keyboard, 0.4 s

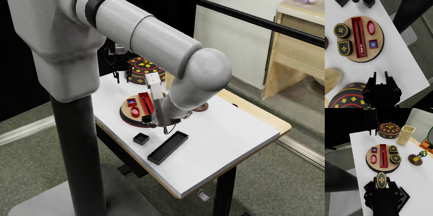R -36 709 999, -21 64 74, 96 0 27, 40. L -169 710 1292, 5 94 -34, -99 -1 -15, 31. Camera 783, 0 55 83, 100 0 0

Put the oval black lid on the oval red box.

R> a31 r8 w46 i1 e1 x40 L> a9 w24 x1
